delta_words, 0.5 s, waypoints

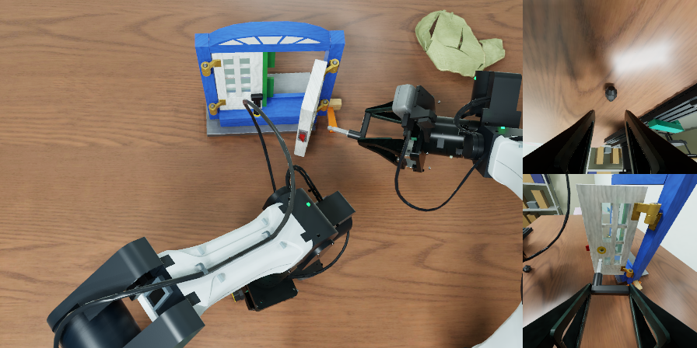R 168 765 357, -90 33 29, 30 -3 95, 47. L -22 838 125, -29 95 -12, 38 0 -92, 38. Camera 901, 0 94 34, 100 0 0

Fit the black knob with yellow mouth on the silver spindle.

R right 0 close 44 L left 5 down 20 near 4 tipnear 1 cw 1 tipleft 1 open 1
